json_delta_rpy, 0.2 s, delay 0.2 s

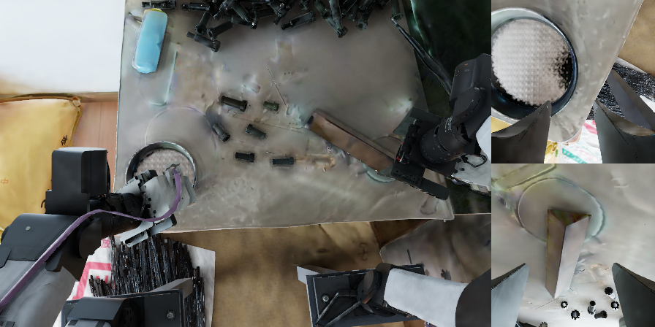R 249 -302 70, -1 -2 -100, -87 50 0, 87. L 189 152 75, 23 -48 -84, -95 -31 -8, 44. Camera 102 -4 704, 24 -2 -97, -10 -100 0

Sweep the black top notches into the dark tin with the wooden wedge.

{"right": {"position": {"x": 0.1, "y": -0.2, "z": -5.3}, "rotation": {"roll": 0.5, "pitch": 0.3, "yaw": -2.8}}, "left": {"position": {"x": 0.2, "y": -2.7, "z": -5.2}, "rotation": {"roll": 0.0, "pitch": -0.4, "yaw": -1.5}, "grip": 0.49}}
